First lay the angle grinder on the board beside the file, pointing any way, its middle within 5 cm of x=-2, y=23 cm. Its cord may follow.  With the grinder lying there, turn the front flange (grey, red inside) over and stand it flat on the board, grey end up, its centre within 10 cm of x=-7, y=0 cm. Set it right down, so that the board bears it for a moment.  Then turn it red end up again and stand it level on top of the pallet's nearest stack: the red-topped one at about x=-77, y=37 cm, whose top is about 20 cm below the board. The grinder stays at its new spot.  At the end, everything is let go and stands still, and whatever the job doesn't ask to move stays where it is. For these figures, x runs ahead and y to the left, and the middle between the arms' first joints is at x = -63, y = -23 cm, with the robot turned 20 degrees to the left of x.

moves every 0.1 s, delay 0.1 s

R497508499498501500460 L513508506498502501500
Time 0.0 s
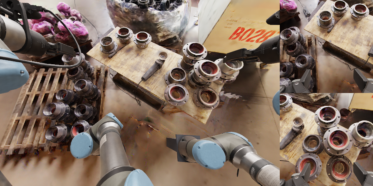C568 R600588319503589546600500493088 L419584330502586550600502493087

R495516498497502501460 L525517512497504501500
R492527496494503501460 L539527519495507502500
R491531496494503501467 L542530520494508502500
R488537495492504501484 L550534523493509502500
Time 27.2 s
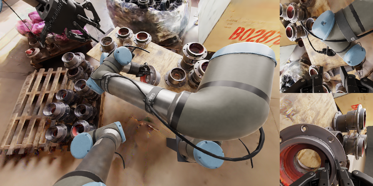C568 R519646348579558518557419513015 L461571339543587526426550455038

R511498548500486499490
R512499546501487498490
R511499547501487498490
R512499547502488497490
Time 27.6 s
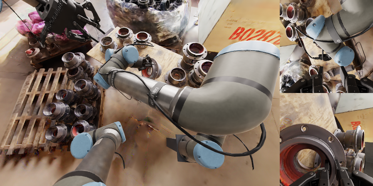C568 R523646367575557533552418523015 L461571339543587526426550455038

R512499548501489497490
R515501549502492497490
R515502550502493497490
R516504543502496498490
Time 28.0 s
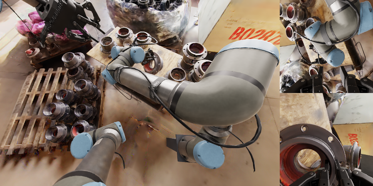C568 R527648381573555541547416528015 L461571339543587526426550455038

R517506535502497498490
R515508521
R513507515
R509504507
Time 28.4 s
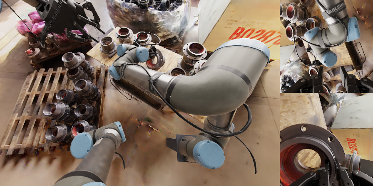C568 R533652392573553544545415528015 L461571339543587526426550455038

R506501505
R503497504
R502496503
R502496503
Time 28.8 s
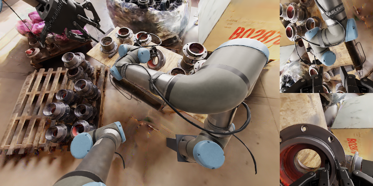C568 R534653393573553544545415528015 L461571339543587526426550455038

R501496503
R501496503
R501495503
R501495503
R501495503
R501496503
R501497503
R501497503
R501498503
R502498502
R502498502
R502497502
R501497503
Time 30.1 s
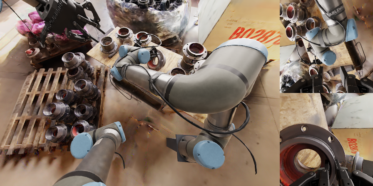C568 R534654393573553544545415528015 L461571339543587526426550455038

R501497503
R501498503
R501498503
R501498503
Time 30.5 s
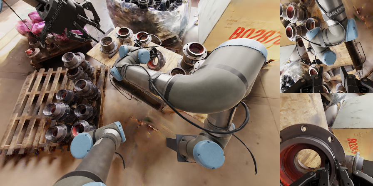C568 R534655393573553544545415528015 L461571339543587526426550455038

R501498503
R501498503
R502498503
R500500500500500500490
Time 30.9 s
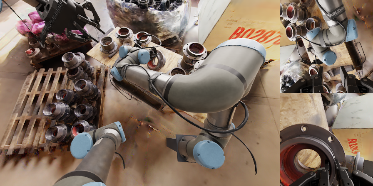C568 R534655393573553544545415528015 L461571339543587526426550455038

hold
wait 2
R499500499501500499490
R497500498502500498490
R494500497504500495490
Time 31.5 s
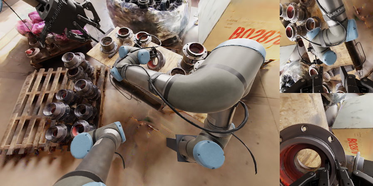C568 R534655393573553544545415527015 L461571339543587526426550455038

R492501496505500493490
R490501495505500492490
R490501495505500492490
R493501496504500494490
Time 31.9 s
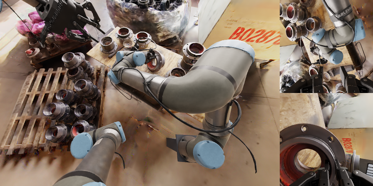C568 R530656390577543546537410522015 L461571339543587526426550455038

R495501498503499496490
R498500500501499498522
R499499501500499499522
R499499500500500499522
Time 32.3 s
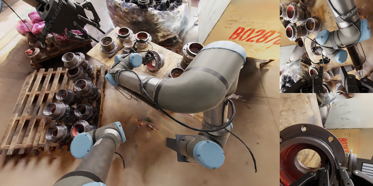C568 R529656390579539548533408520023 L461571339543587526426550455038

R499500499500500500514
R489494494
R481490488
R482483489495500508500
